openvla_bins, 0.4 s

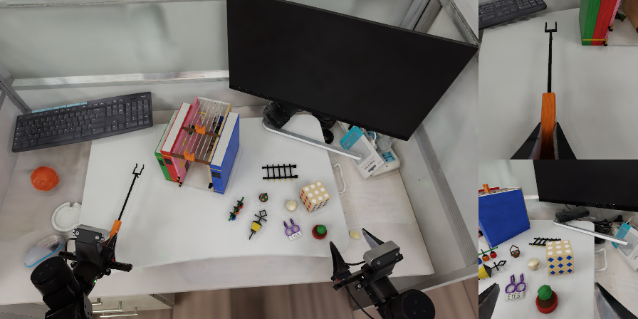R 254 186 748, -38 -75 54, 92 -27 27, 87. L -318 193 806, 18 -52 84, 98 16 -10, 14. Camera 851, 0 -49 -87

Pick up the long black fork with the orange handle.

128 128 128 128 128 128 255 163 162 103 113 126 127 0
